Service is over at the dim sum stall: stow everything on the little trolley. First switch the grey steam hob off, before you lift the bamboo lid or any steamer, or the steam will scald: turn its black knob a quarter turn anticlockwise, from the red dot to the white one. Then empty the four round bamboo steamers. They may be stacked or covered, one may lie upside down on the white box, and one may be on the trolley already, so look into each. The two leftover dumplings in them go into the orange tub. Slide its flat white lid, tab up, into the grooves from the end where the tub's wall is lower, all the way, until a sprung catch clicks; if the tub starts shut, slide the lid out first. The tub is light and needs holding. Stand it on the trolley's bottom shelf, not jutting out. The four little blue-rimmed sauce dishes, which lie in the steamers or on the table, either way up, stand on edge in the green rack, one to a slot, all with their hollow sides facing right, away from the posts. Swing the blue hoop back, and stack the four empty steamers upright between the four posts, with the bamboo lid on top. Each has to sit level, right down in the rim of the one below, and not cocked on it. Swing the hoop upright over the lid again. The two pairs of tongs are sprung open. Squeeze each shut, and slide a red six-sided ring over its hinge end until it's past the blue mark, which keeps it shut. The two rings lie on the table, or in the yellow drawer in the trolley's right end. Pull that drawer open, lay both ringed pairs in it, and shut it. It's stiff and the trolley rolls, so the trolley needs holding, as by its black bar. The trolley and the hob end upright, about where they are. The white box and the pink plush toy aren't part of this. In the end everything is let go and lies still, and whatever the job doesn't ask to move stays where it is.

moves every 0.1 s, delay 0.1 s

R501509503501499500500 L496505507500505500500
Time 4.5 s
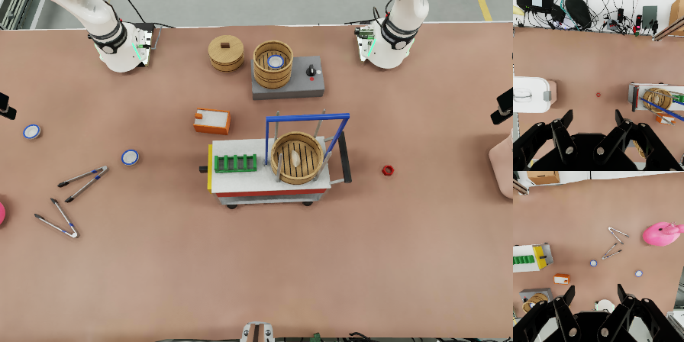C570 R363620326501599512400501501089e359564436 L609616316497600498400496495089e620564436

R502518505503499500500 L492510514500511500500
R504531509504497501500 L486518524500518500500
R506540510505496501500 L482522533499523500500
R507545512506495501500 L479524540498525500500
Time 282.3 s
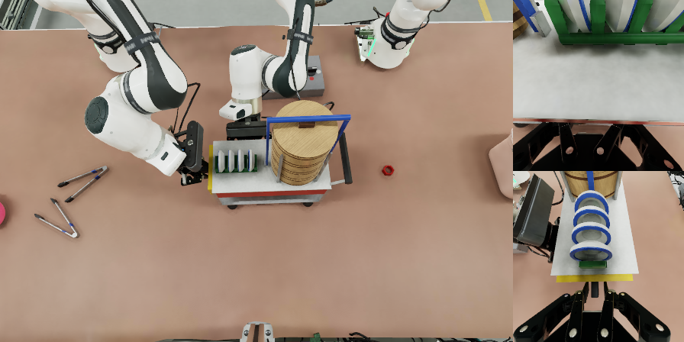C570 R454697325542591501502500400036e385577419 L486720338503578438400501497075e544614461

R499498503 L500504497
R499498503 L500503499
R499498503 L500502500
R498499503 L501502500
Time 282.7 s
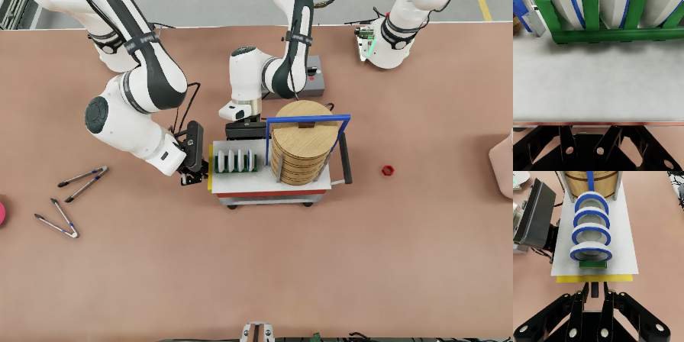C570 R454696325542591501502500400036e385577419 L486721337502577437400502499075e544615461

R498500503 L501502501
R498501502 L501502501
R498501502 L501502501
L501502501
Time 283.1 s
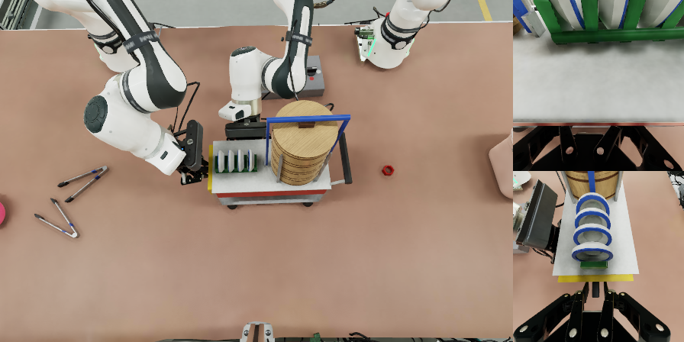C570 R454696325542591501503500400036e385577419 L486721337502577437400502499075e544616461

L501502501
L501502501
L501502501
L501502501
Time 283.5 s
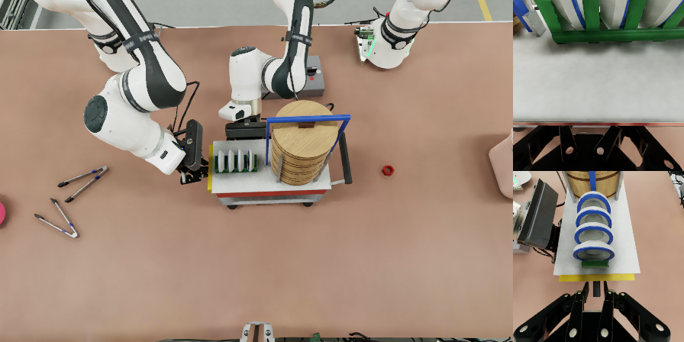C570 R453696326542591502503500400036e385577419 L486721337502577437400502498075e544616461

R500500499500500500464 L501502501500500500515
R500500499500500500464 L501502501500500500515
R500500499500500500465 L501502501500500500515
R500500499500500500481 L501501500500500500511
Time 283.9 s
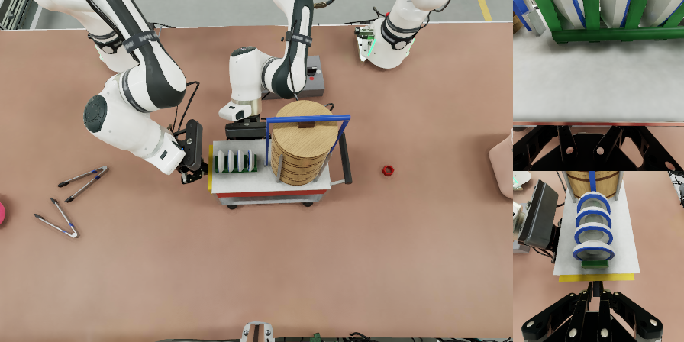C570 R453696325542591501502500400017e384577419 L486722337503577437400502498084e544616461

R500500500500500500484 L499497499
R500500500500500500484 L498493498
R500500500500500500484 L497492499
L498492499
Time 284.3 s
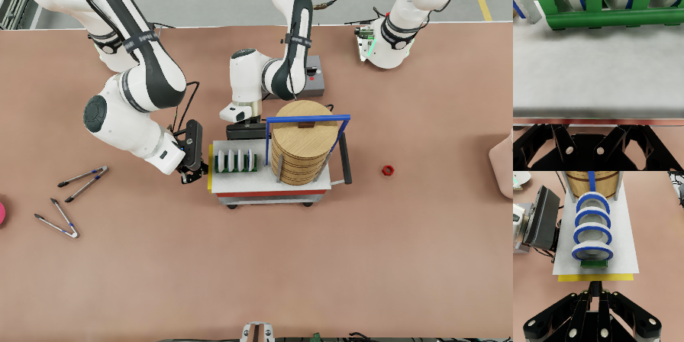C570 R453696325542591501502500400015e384577420 L486723337503578437400502498089e543617461

L499494499
L500496501
L501498502
L501499503
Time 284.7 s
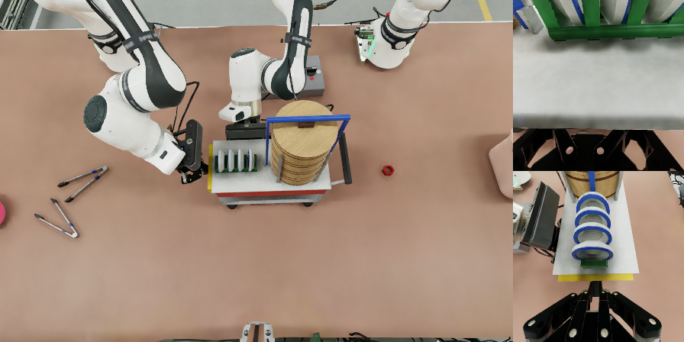C570 R453696325542591501502500400015e384577420 L486722337503577436400502498089e543616461

L501499503
L501498513
L501498522
L501498535
L504498545
L506498550
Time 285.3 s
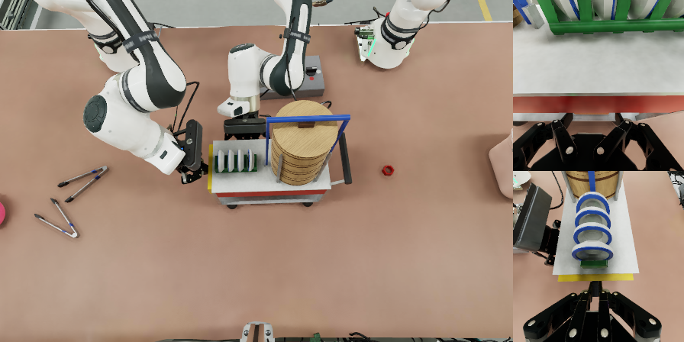C570 R453696325542591501502500400015e384577420 L484721342502577436400501499089e544615465

L508498551
L509493547
L510488543502499499500
L511473529505500499500
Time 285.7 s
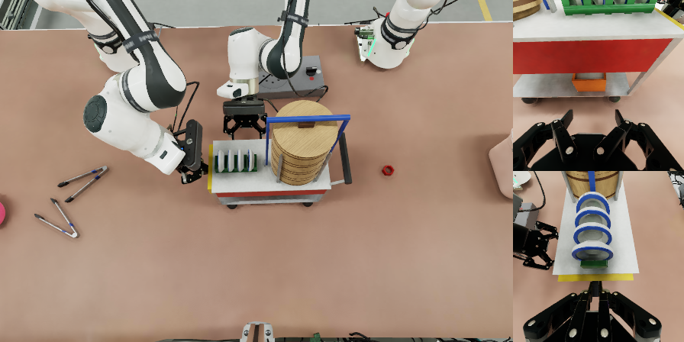C570 R453696325542591501502500400015e384577420 L483721356501577436400501500089e547613475

L511462517507501499500
L512463507508501499500
L512460501509503499500
L511458499510504498500
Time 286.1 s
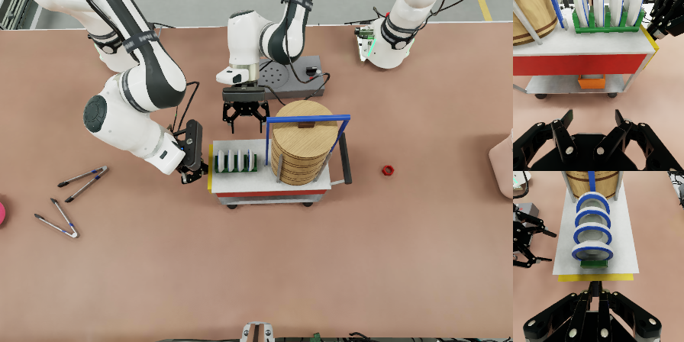C570 R453696325542591501502500400015e384577420 L483711361500578438400500500089e551605479

L509457498511505498500
L507454497511505499500
L506453496511506499500
L505452495511506499500
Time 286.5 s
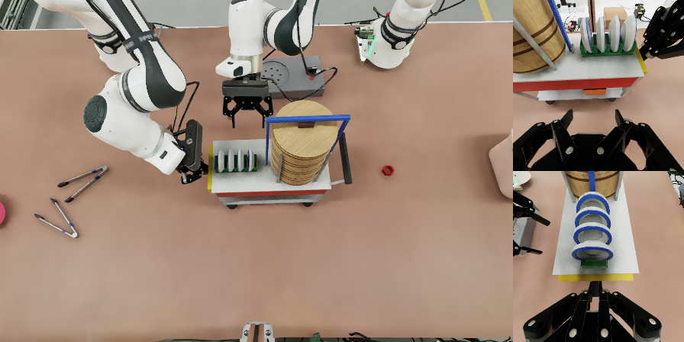C570 R453696325542591501502500400015e384577420 L485698359499583444400501503089e557594474

L503465498509505499500
L501463497509505500500
L498460496508506500500
L497454493508506499500
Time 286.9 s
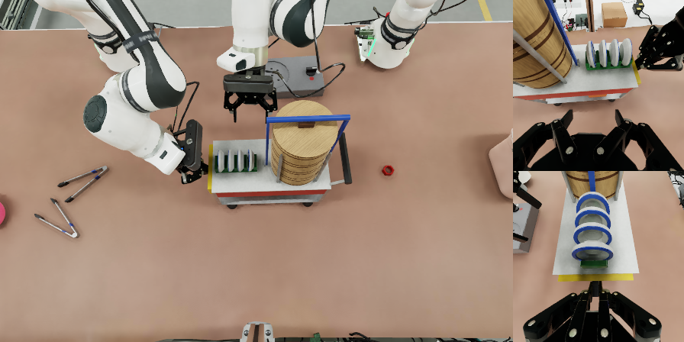C570 R453696325542591501502500400015e384577419 L487687357497587451400500506089e565584468

L497461494507505499500
L497458494507505500460
L497455493507506500460
L497450492508507500460
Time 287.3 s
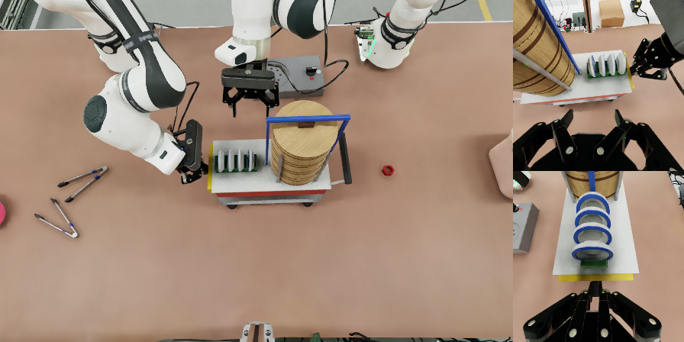C570 R453696325542591501502500400015e384577419 L488676355496590457400500509080e570579463

L497458494506506500473
L497455493506506500490
L498454493507506500500
L497449492507506499500
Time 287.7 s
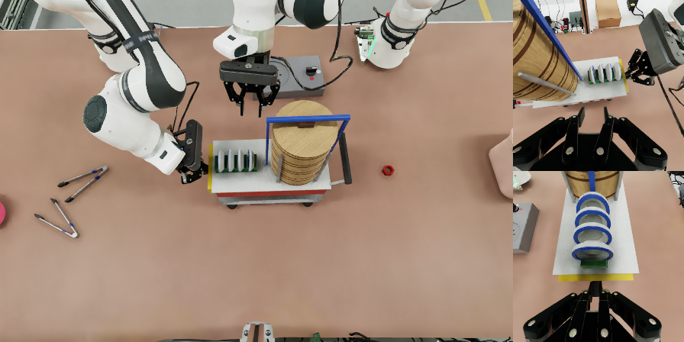C570 R453696325542591501502500400016e384577419 L488665353494593463401498513044e575575458

L496457493506505500500
L495456492506506500500
L496455493506506500500
L496451492507507500500
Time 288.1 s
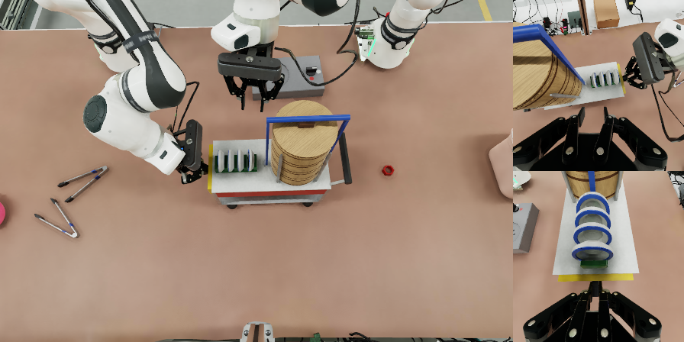C570 R453696325542591501502500400016e384577419 L490653349494595469401498515044e579573454

L494459494505506501500
L494458494506506502500
L494458494506506502500
L495454493507506502500
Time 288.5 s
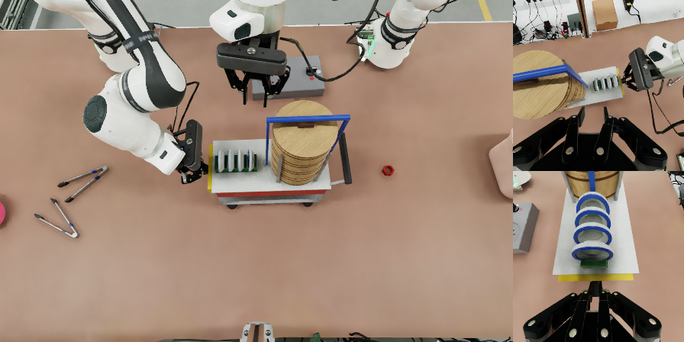C570 R453696325542591501502500400016e384577419 L492641346494596473402498518044e580572450

L493463495506505502500
L495463492505505502500
L496463490505505502500
L496466489504505502500
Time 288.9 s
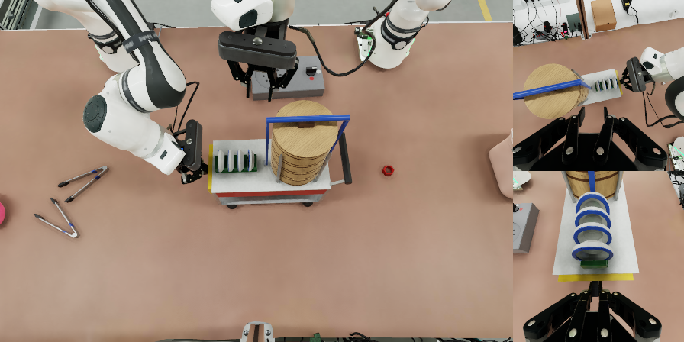C570 R453696325542591501502500400016e384577419 L494630342492597479402496520044e581573445

L499465483503505501500
L502467478501504501500
L497478483501504500500
L499485481499503500500
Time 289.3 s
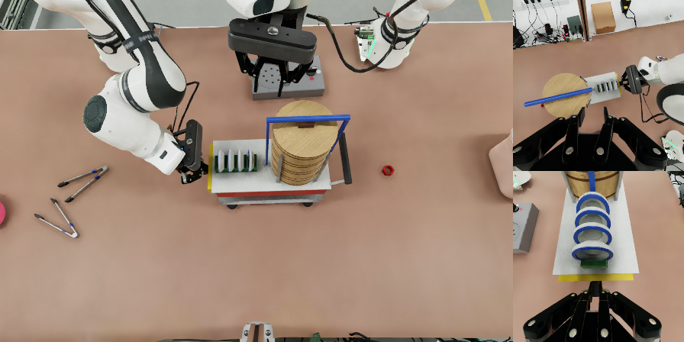C570 R453696325542591501502500400016e384577419 L499619337490598482402494520044e581573441

L501490480498503500500
L507496476496502501500
L512500473495501502500
L518503471495501503500
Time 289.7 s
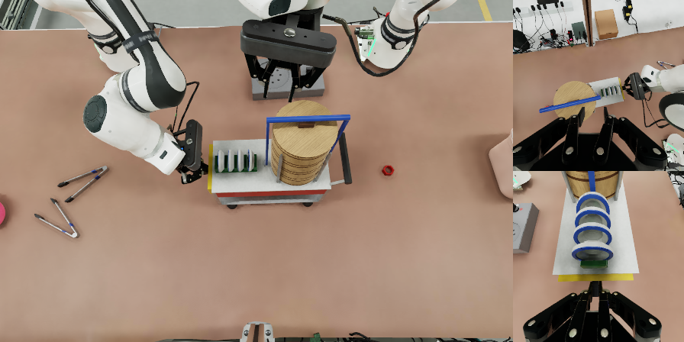C570 R453696325542591501502500400016e384577419 L504615330490597479402494519044e581574438

L524506472496502503500
L529507475499504505500
L532507478501505506500
L533506481503507508500
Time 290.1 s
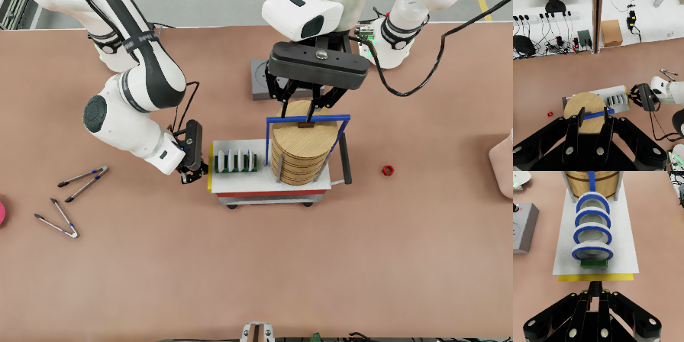C570 R453696325542591501502500400016e384577419 L513617320488596475402492517044e584573436

L532505484505508509500
L529505486507509512500
L527505487508510513500
L526506489510511513500
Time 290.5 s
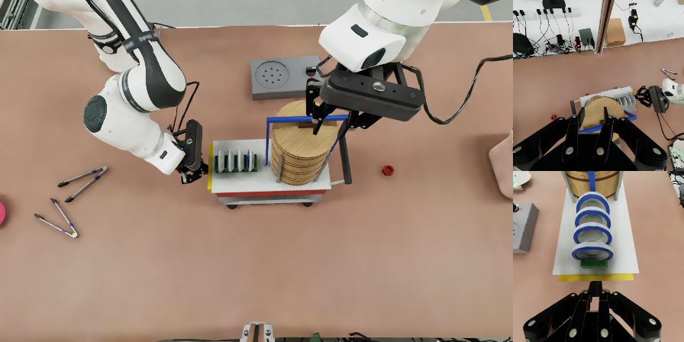C570 R453696325542591501502500400016e384577419 L527619312482596480403486521044e590571433

L527506491511512513500
L527508494512511513500
L527509494512511513500
L520508494509509512500
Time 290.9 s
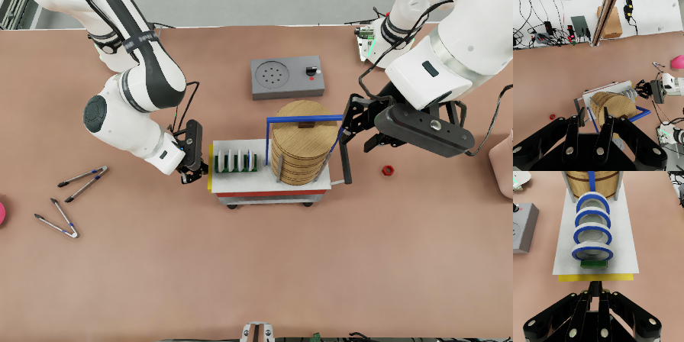C570 R453696325542591501502500400016e384577419 L540623309469595494407471525044e594571428

L517515496508507511500
L515522500507505510500
L514528504508505511500
L510534511507502511500
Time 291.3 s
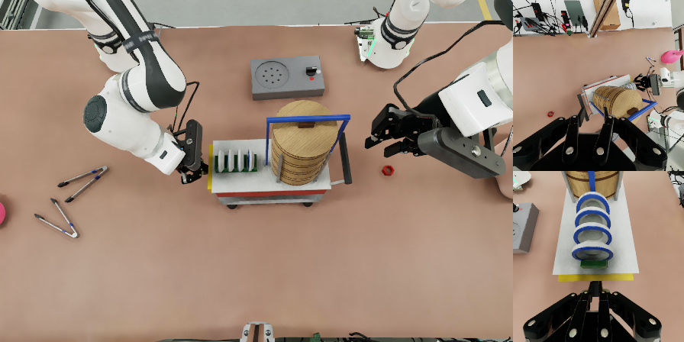C570 R453696325542591501502500400016e384577419 L551627309460592505412460525044e598572424

L508537517506500510500
L504537521504498510500
L497534527502496510500
L493531531500494511500
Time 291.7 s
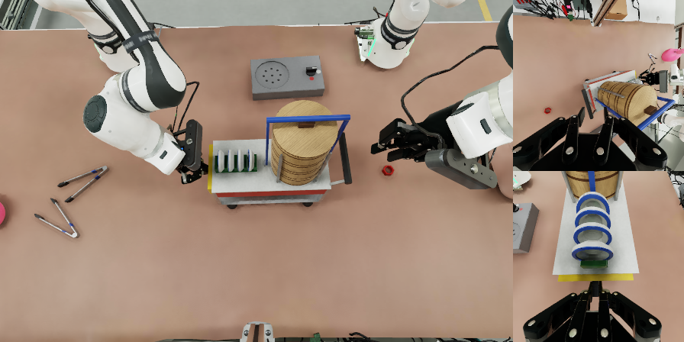C570 R453696325542591501502500400016e384577419 L558640312456589510413455519044e601571424

L491530535500494510500
L492530539500493509500
L494530539500492508500
L495529539500491506500
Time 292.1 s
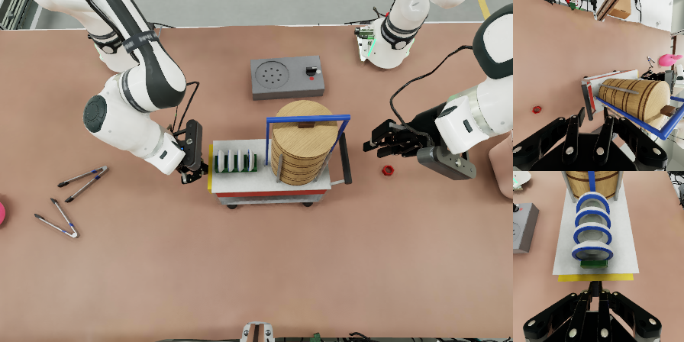C570 R453696325542591501502500400016e384577419 L558652320450586508415449512044e608567431

L495526537499492506500
L495521532499493505500
L496516527499494505500
L496511520499494504500
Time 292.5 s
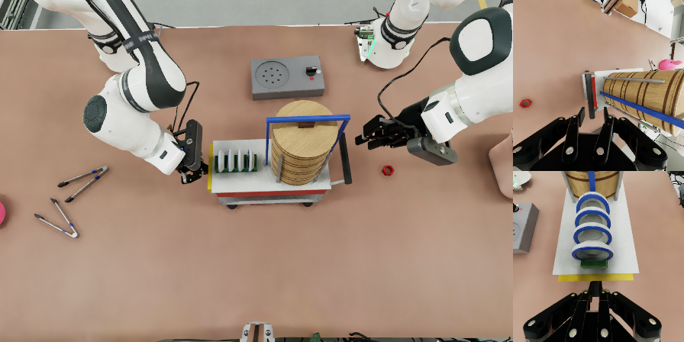C570 R453696325542591501502500400016e384577419 L558663330446584504416446505044e617564437

L497506515499495503500
L496502510498495503500
L496500507498496502500
L496498505498497502500
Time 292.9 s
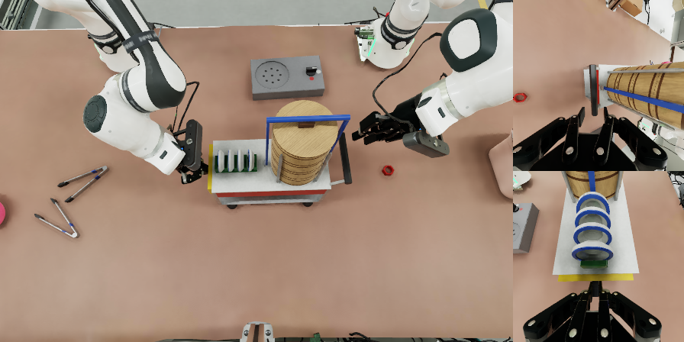C570 R453696325542591501502500400016e384577419 L559668335445583503417445501044e621563439

L496498504498497502500
L496498503498497502500
L496498503498496502500
L496496502498497503500
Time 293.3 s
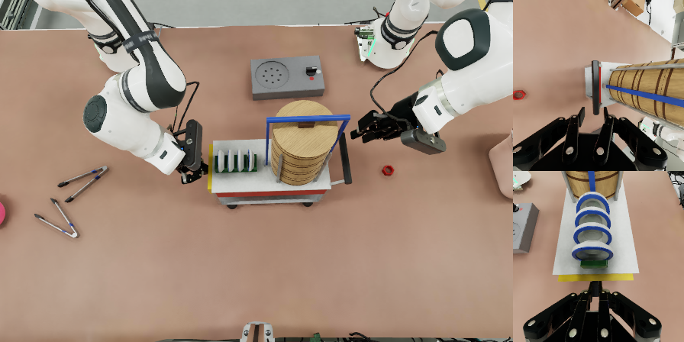C570 R453696325542591501502500400016e384577419 L559671337445583502417445499044e623563440

L496493500498497503500
L495491498498498503500
L495490496498498503500
L495490495498498503500
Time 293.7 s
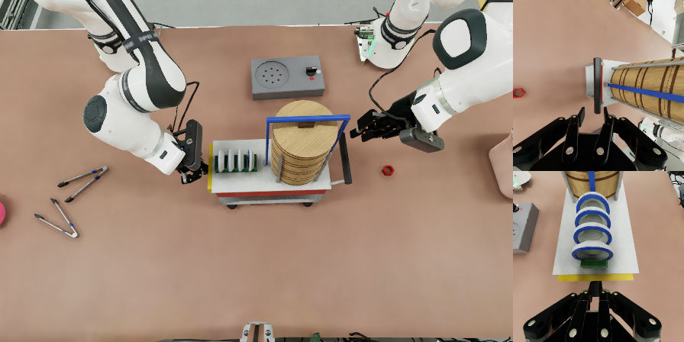C570 R453696325542591501502500400016e384577419 L559672339444583501417444499044e624563441

L495490495498498502500
L495491496499498502500
L496493498
L498496499
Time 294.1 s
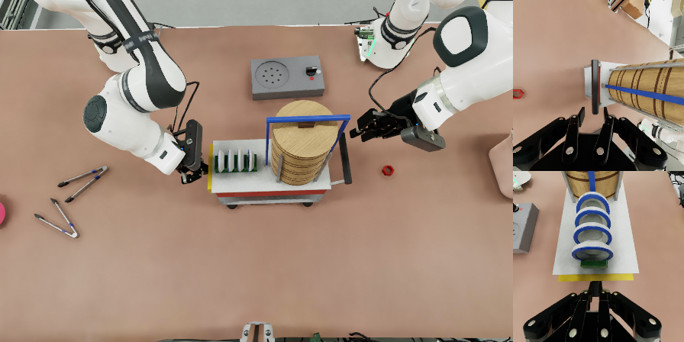C570 R453696325542591501502500400016e384577419 L558670338444583499417444498044e625563441

hold
hold
hold
L501502499
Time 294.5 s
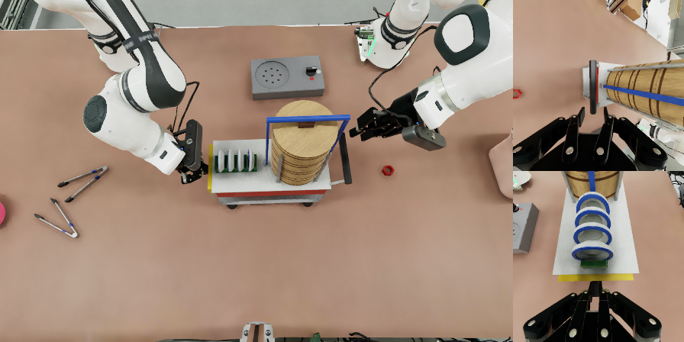C570 R453696325542591501502500400016e384577419 L557669338443582499418443498044e625563442

L501502499
L501502499
L501502500
L500502500
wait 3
L501501499
L498507498
L495512497
L491519496
L489523496
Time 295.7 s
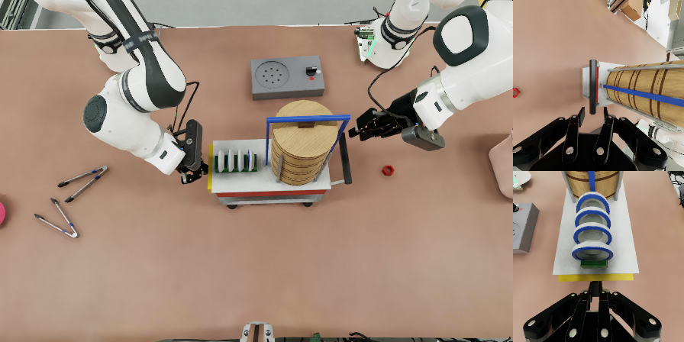C570 R453696325542591501502500400016e384577419 L557670338442581499419442496044e624563441

L491520495498502498500
L491518495498502498500
L491514495498502499500
L491511495
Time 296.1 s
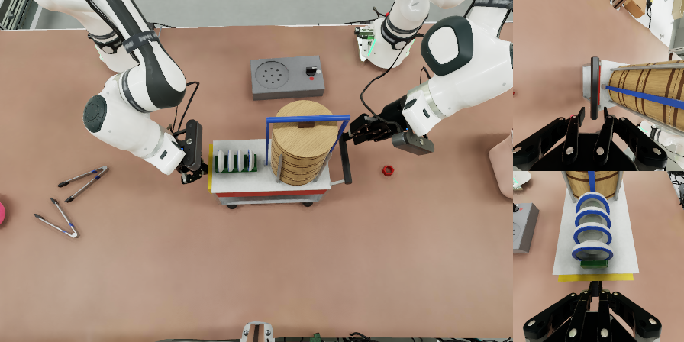C570 R453696325542591501502500400016e384577419 L554676338442582500418442496044e619563439

L492509495
L494506494
L493505494498502499500
L493505494
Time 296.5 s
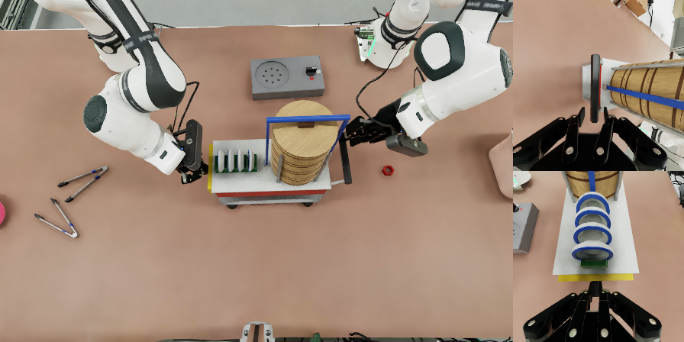C570 R453696325542591501502500400016e384577419 L553679338442582500419442496044e616564438

L492506493498502499500
L492506493497502499500
L494505493497502499500
L495503493498502499500
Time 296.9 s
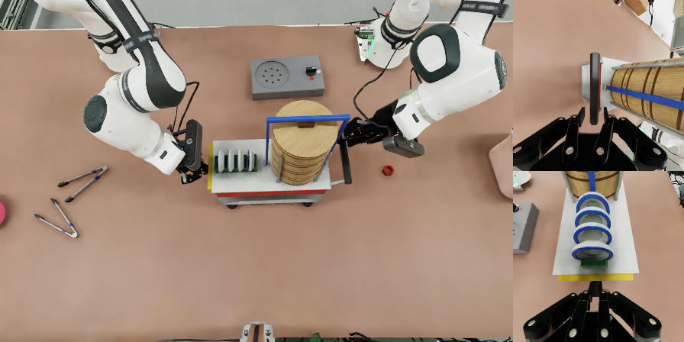C570 R453696325542591501502500400016e384577419 L551680338442582500419442496044e615564437

L496501493
L497499493
L497499494
L497499494
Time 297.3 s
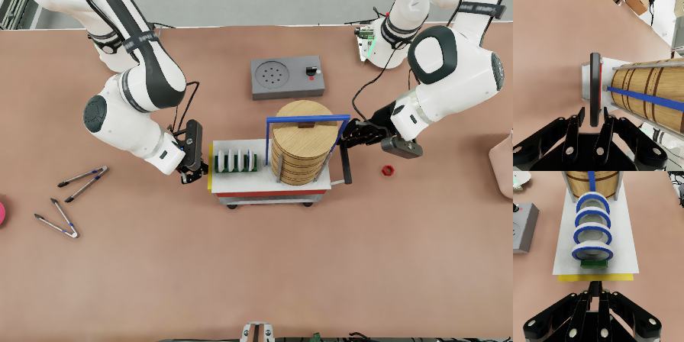C570 R453696325542591501502500400016e384577419 L551681338442582499418442496044e614564437

L497499495
L498500497
hold
hold
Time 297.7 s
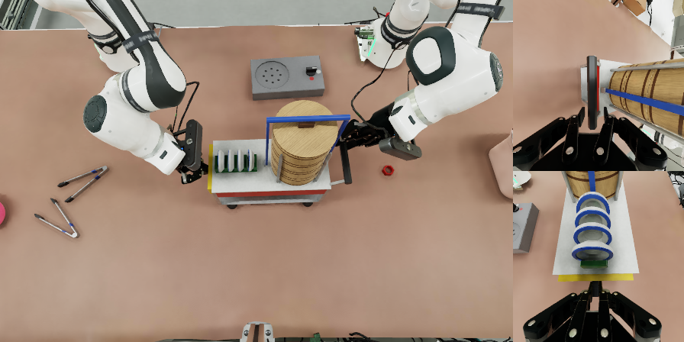C570 R453696325542591501502500400016e384577419 L550681337443582499418443498044e612564436

hold
hold
hold
hold
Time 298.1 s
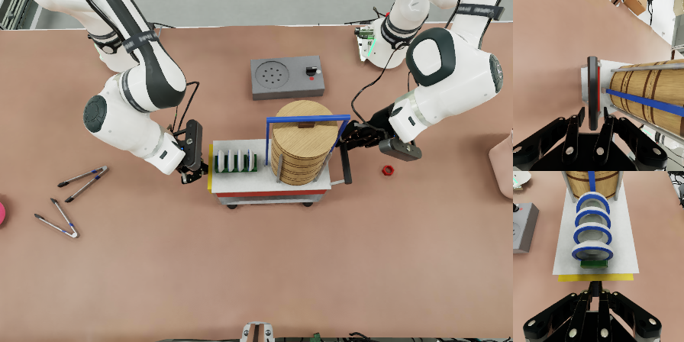C570 R453696325542591501502500400016e384577419 L550681336443582499418443498044e612564436

hold
hold
L500499501500500500460
L500499501500499500460
L500499501500499500460
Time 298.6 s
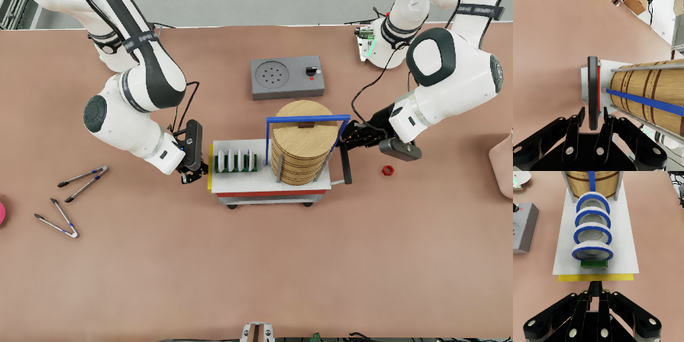C570 R453696325542591501502500400016e384577419 L550681337443582499418443498035e612564436

L500499501500499500474
L499498501500500500479
L499498501500500500479
L499498501500500500479
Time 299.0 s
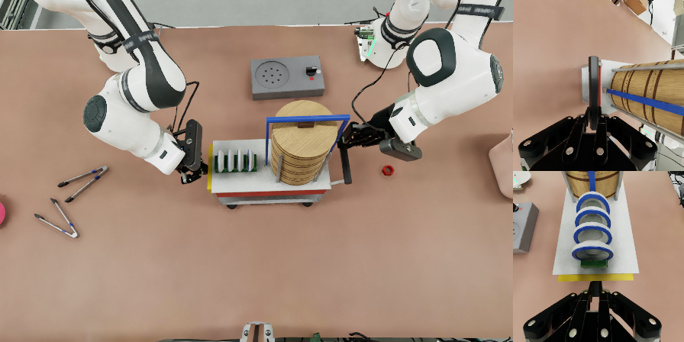C570 R453696325542591501503500400016e384577420 L551681337443582499418443498020e612564436

L499498501
L499498501
L499498501
L499498501
L499498501
L499498501
R492500500 L499498501
R484500499 L499498500
R471500499 L499498500
R460500499 L499498500
R450500498 L501498500
